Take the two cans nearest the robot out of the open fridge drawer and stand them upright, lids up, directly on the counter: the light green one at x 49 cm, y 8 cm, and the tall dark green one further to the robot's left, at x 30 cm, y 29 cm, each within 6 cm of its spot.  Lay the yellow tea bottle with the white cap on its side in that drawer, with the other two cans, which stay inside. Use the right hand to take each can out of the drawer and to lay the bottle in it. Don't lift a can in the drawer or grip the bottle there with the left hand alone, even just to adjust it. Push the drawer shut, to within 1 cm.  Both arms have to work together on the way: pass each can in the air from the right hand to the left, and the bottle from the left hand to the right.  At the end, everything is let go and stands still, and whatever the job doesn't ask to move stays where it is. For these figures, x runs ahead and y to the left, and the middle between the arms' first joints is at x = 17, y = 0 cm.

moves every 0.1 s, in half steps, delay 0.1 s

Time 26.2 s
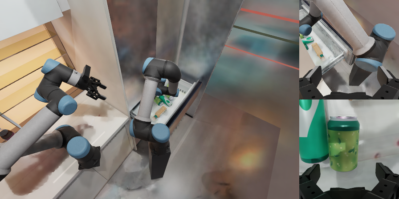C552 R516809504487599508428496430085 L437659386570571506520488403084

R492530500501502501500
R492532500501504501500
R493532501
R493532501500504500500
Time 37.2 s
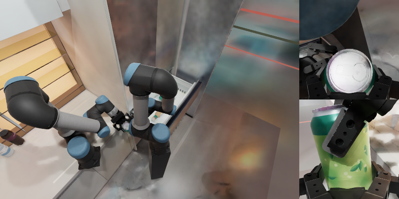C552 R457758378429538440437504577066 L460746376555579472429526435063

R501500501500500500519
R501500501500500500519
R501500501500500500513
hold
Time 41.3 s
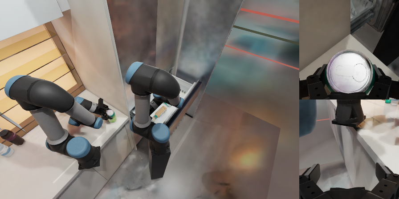C552 R473750392429538440437504577085 L421755411563577513521500402062

L499498499500500500522
L499498499500500500522
L499500499500500500518
L499500499500500500505
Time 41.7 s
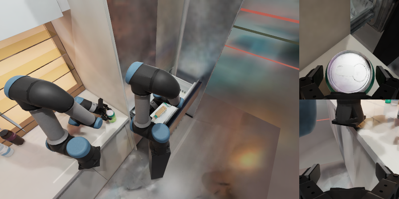C552 R473750392429538440437504577085 L421755411563577513521500402082

hold
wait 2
L494494500
L482478499
L465458499
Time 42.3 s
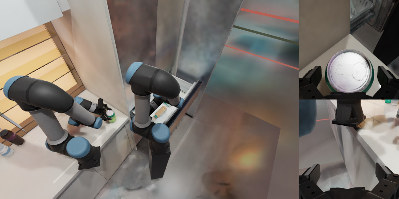C552 R473750392429538440437504577085 L420754411563577513521499402085

L455442495
L456442490
L467456490
L484478496
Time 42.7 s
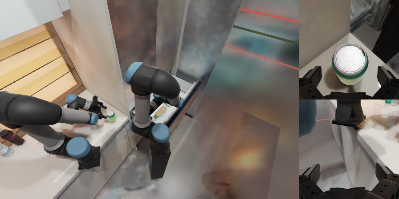C552 R473750392429538440437504577085 L413745409563577513521499402085

L496492501
hold
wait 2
R506504506504498501500
R520516522514492500500
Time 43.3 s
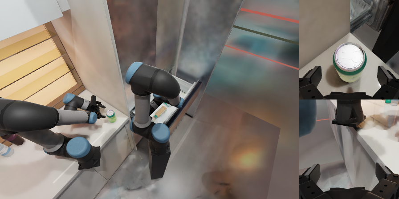C552 R473750392429538440437503577085 L411743409563577513521500402085

R541532546527484501500
R563550576541474501500
R583564601551464502500
R599576628561454501500
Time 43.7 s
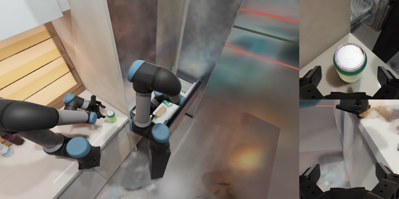C552 R480756401435548441429489569085 L411743409563577513521500402085

R612586652565446499500
R620592672568438497500
R626594689566432495500
R626590700566428492500
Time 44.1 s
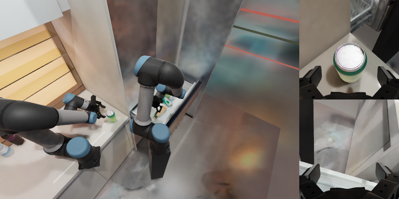C552 R500771429456572447411468532085 L411743409563577513521500402085

R625586707562426491500
R618580706558426487500
R609572700551428483500
R596562687545432480500
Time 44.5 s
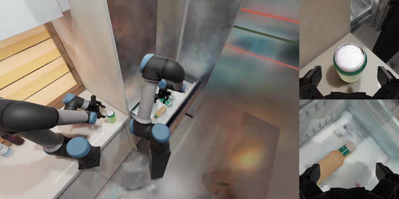C552 R522786466482592466407472476085 L411743409563577513521500402085

R583550672538440478500
R570542648532448479500
R555532621524456481500
R540524587515466484500
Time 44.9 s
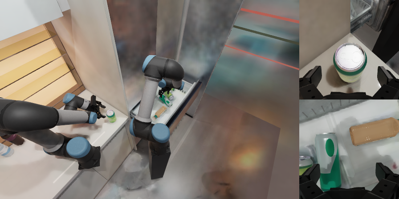C552 R536795496503599487421494440085 L411743409563577513521500402085

R524514552510480490500
R513508521504492496500
R504506504
R503506500
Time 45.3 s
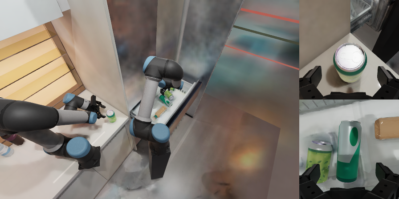C552 R540796506510599494428503430085 L411743409563577513521500402085

R501506499
R501506499
R501506499
R501506499
R501506499
R501504499
hold
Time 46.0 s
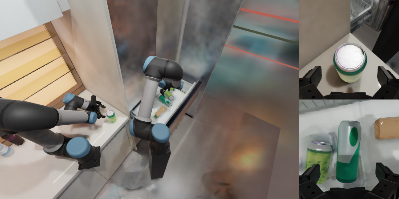C552 R540797505509599493428502430085 L411743409563577513521500402085

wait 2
R503510500
R501522499500502500500
R501530499500504500500
R501530499
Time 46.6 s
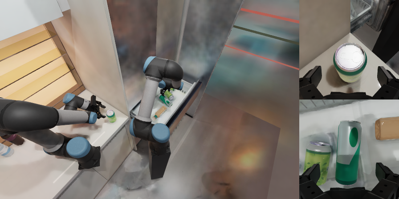C552 R540800505510599493428502430085 L411743409563577513521500402085

R501530499500504500500
R501530499
R500530500500504500500
R500530500501504499500
